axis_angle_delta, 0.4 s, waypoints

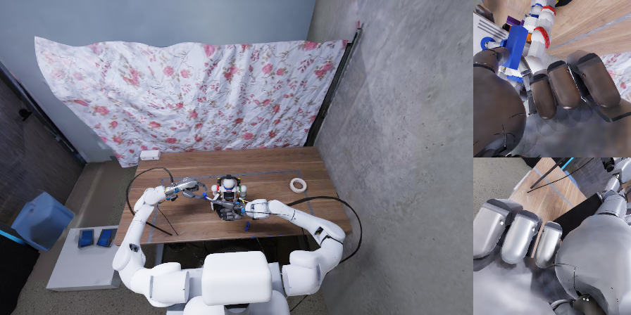R 415 99 240, 5 100 1, -2 -1 100, 77, tips -55 -113 238, -59 -206 243, -20 -140 138, -1 -142 133, 16 -149 128. L 485 153 250, -30 -63 -72, 90 -44 1, 10, tips -79 152 209, -80 176 215, -43 152 124, -25 150 119, -8 162 111. Camera -118 13 1284, 65 -4 -76, -6 -100 1

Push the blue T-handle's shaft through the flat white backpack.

right position: 0.1 -0.1 -0.2; rotation: -0.81 0.12 -0.58 0.3; gripper: 3.5; thumb: 0.0 0.1 0.0
left position: -0.6 -0.9 0.1; rotation: -0.61 -0.21 -0.77 0.1; gripper: 0.0; thumb: 0.0 -0.1 0.0; index: 0.0 0.0 0.0; middle: 0.0 0.0 0.0
